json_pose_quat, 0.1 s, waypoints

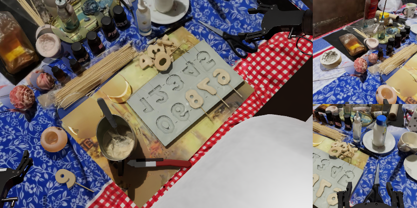R 254 -434 151, 75 29 -60, 35 -94 -1, 70. L 423 221 147, 63 -49 -60, -65 -76 -5, 70. Camera 126 40 845, 20 -20 -96, -71 -70 0
{"right": {"position": [0.254, -0.434, 0.151], "rotation": [0.084, -0.880, -0.158, -0.440], "gripper": 0.070}, "left": {"position": [0.423, 0.221, 0.147], "rotation": [0.132, 0.835, -0.320, 0.429], "gripper": 0.070}}

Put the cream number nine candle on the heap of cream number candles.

{"left": {"position": [0.397, 0.227, 0.122], "rotation": [0.183, 0.786, -0.452, 0.381]}}
